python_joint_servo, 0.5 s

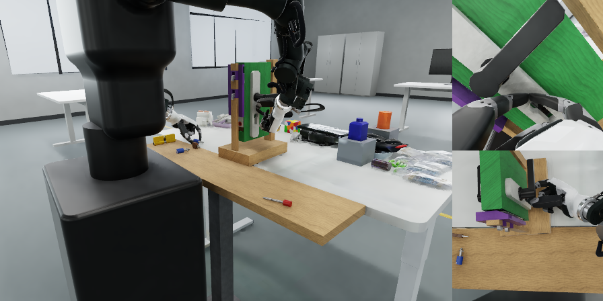R joints 75 -16 -31 59 31 22 2, 435 -12 180, -16 99 -1, 70 11 -71, 0, tips -3 127 200, -4 148 204, -13 120 143, -34 125 145, -52 130 146. L joints -19 43 -20 -76 70 27 10, 373 309 11, 23 -56 -79, 93 37 1, 44, tips 11 103 207, 12 167 213, 20 120 144, 41 126 145, 59 131 145. Camera -231 -769 348, 55 78 -30, 81 -58 -1
right.servo_j([1.315, -0.283, -0.543, 1.026, 0.541, 0.386, 0.038])
right.gripper.move(0.000)
right.move_thumb(-0.003, 0.127, 0.200)
right.move_index(-0.004, 0.148, 0.204)
right.move_middle(-0.013, 0.120, 0.143)
right.move_ring(-0.034, 0.125, 0.145)
right.move_little(-0.052, 0.130, 0.146)
left.servo_j([-0.338, 0.747, -0.341, -1.319, 1.224, 0.465, 0.171])
left.gripper.move(0.044)
left.move_thumb(0.011, 0.103, 0.207)
left.move_index(0.012, 0.167, 0.213)
left.move_middle(0.020, 0.120, 0.144)
left.move_ring(0.041, 0.126, 0.145)
left.move_little(0.059, 0.131, 0.145)

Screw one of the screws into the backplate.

right.move_thumb(-0.003, 0.126, 0.200)
right.move_index(-0.003, 0.147, 0.204)
left.servo_j([-0.334, 0.748, -0.342, -1.320, 1.226, 0.467, 0.172])
left.gripper.move(0.045)
